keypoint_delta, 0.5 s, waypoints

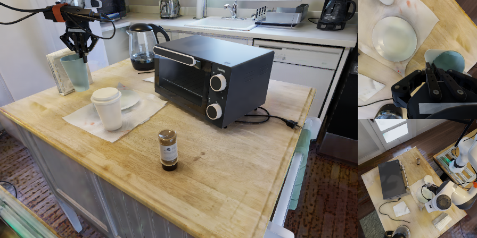R -360 239 798, -9 100 -4, -100 -9 -3, 8. Camera 405, -2 54 84, 100 4 0

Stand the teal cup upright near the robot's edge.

R395508423490499507506500500
